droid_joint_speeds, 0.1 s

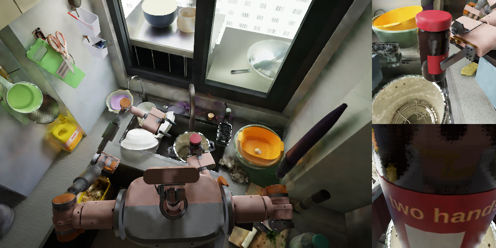R joints 101 -77 -135 -116 -33 51 47, 432 -117 348, 95 23 -20, 23 -97 -1, 67. L joints -135 -92 118 -66 -90 91 73, 500 19 447, -37 -88 -31, -92 39 0, 78. Camera -173 -20 1507, 56 -4 -83, -4 -100 2

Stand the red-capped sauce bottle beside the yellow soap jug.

[0.31, 0.05, -0.07, 0.13, 0.41, -0.13, -0.12, 0.36, -0.05, 0.12, 0.24, -0.01, -0.24, -0.15, 0.02, 0.01]
